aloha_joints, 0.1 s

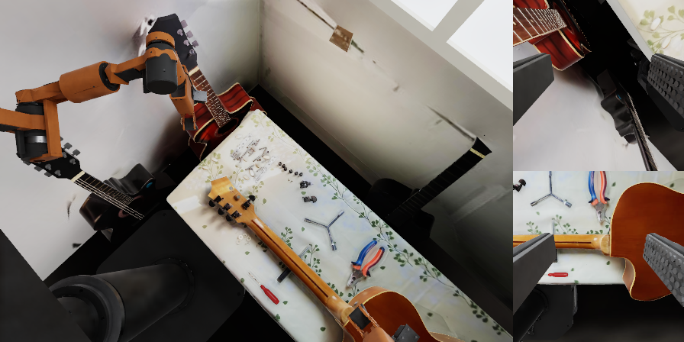R joints 123 -67 -83 -115 29 134 8, 377 -401 311, 24 2 -97, -1 -100 -2, 72. L joints -107 -92 127 -93 -9 108 2, 453 246 145, 0 0 -100, -65 -76 0, 72. Camera 318 -137 979, 17 17 -97, 70 -71 0
[-1.863, -1.607, 2.218, -1.621, -0.149, 1.877, 0.028, 0.99, 2.138, -1.169, -1.454, -2.015, 0.509, 2.340, 0.131, 0.99]

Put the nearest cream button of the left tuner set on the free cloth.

[-1.840, -1.639, 2.381, -1.456, -0.146, 1.693, 0.174, 0.99, 2.138, -1.169, -1.454, -2.015, 0.509, 2.340, 0.131, 0.99]
